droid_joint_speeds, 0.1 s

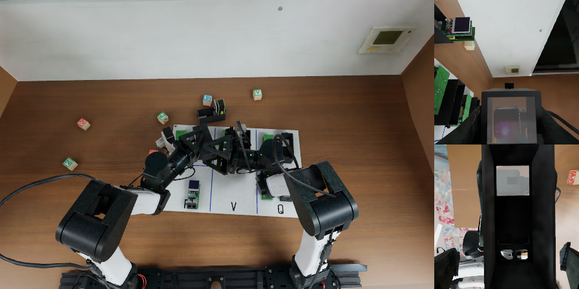R joints 17 110 39 77 -65 96, 329 14 177, 14 99 4, -3 5 -100, 93. L joints -23 104 31 70 18 -87, 394 32 172, 76 -65 -3, 1 -4 100, 40. Camera -6 -3 899, 45 -2 -89, -3 -100 0

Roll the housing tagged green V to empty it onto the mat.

[0.00, 0.01, 0.01, 0.00, 0.00, 0.00, 0.02, 0.00, 0.00, 0.00, 0.00, 0.00, 0.00, 0.72]
